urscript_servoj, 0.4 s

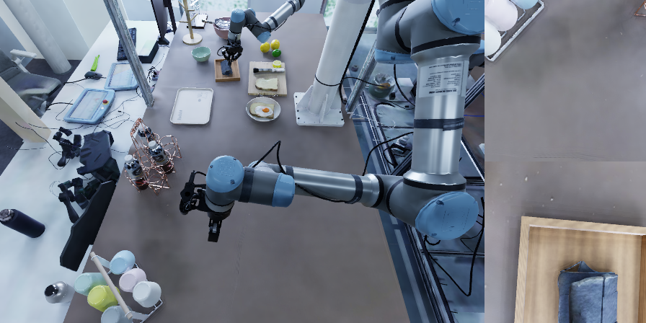R joints 45 -74 95 -68 111 -43, 533 -354 59, 19 5 -98, 96 19 20, 9. L joints -96 -86 -101 -92 -138 1, 488 819 289, 17 -3 -99, -6 -100 2, 88. Camera 392 1105 1033, 2 -57 -82, -100 -4 0
servoj([0.7886, -1.2974, 1.6649, -1.1794, 1.9457, -0.7557]) # right
rq_move(229) # right
servoj([-1.6827, -1.5003, -1.7554, -1.6054, -2.4110, 0.0195]) # left
rq_move(0) # left

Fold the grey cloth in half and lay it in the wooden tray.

servoj([0.7599, -1.3165, 1.6502, -1.1384, 1.9252, -0.7340]) # right
rq_move(255) # right
